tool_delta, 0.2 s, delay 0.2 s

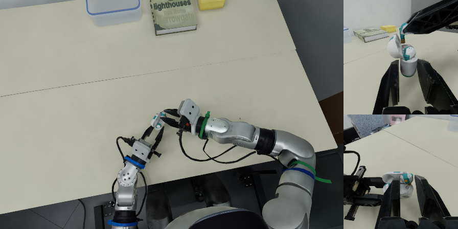R -16 638 172, -88 34 33, 40 17 90, 18. L -38 678 144, 50 3 87, 87 4 -50, 21. Camera 762, 1 96 27, 100 -1 0

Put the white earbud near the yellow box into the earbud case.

R495499501500499501494 L500500500500500500479
